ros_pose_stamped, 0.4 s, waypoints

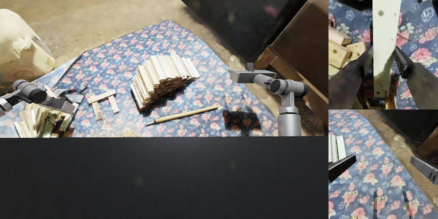R 653 -399 168, 73 -1 -68, -1 -100 1, 92. L 472 512 42, 7 -1 -100, -26 -96 -1, 30. Base. Camera 145 -1 842, 40 -1 -92, -1 -100 0
right_pose: {position: {x: 0.6533, y: -0.3991, z: 0.1676}, orientation: {x: 0.918, y: -0.003, z: 0.398, w: 0.004}}
right_gripper: {position: 0.0920}
left_pose: {position: {x: 0.4718, y: 0.5115, z: 0.0415}, orientation: {x: 0.991, y: -0.133, z: 0.034, w: 0.002}}
left_gripper: {position: 0.0305}
base: {forward: 0.0000, left: 0.0000, turn_left: 0.000}

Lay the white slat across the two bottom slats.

right_pose: {position: {x: 0.6534, y: -0.3988, z: 0.1677}, orientation: {x: 0.918, y: -0.003, z: 0.397, w: 0.004}}
left_pose: {position: {x: 0.4831, y: 0.4182, z: 0.0606}, orientation: {x: 0.943, y: -0.332, z: 0.020, w: 0.003}}
left_gripper: {position: 0.0000}
base: {forward: 0.0000, left: 0.0000, turn_left: 0.002}
